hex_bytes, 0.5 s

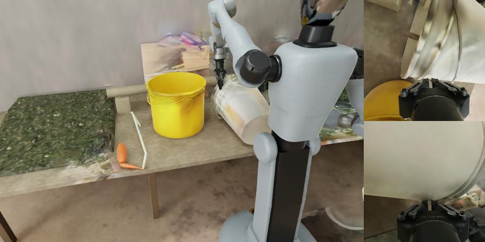R 485 767 1451, -71 20 67, 38 -70 61, 8. L 235 594 1389, 9 98 -17, 50 -19 -85, 8. Camera 809, -1 51 86, 100 1 0

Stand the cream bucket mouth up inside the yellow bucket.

8617F781F809814805EBC83F81981A7FF80D812EB5
